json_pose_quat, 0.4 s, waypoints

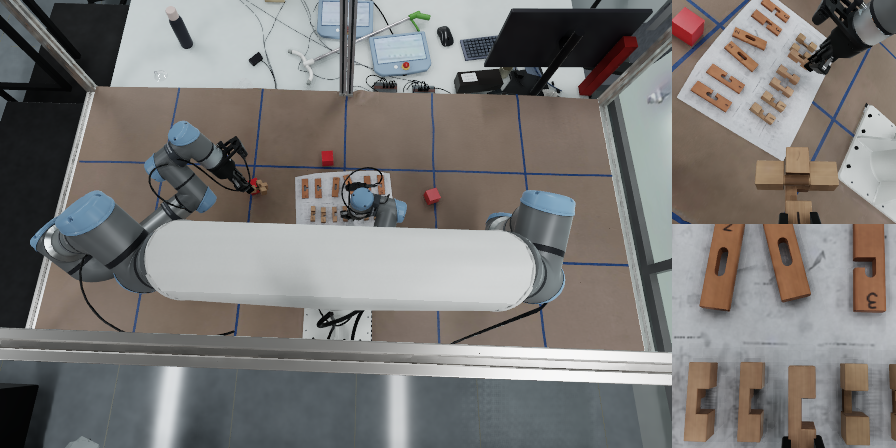R 355 -61 54, 11 2 -99, 10 -100 -1, 18. L 350 319 352, -17 -45 -88, -79 -47 39, 18. Camera -181 -4 1635, 30 1 -95, 3 -100 -1
{"right": {"position": [0.355, -0.061, 0.054], "rotation": [0.008, -0.997, -0.047, -0.057], "gripper": 0.018}, "left": {"position": [0.350, 0.319, 0.352], "rotation": [0.245, 0.857, -0.452, 0.030], "gripper": 0.018}}

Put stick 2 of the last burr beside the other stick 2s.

{"right": {"position": [0.355, -0.063, 0.053], "rotation": [0.004, -0.997, -0.046, -0.054], "gripper": 0.000}, "left": {"gripper": 0.000}}
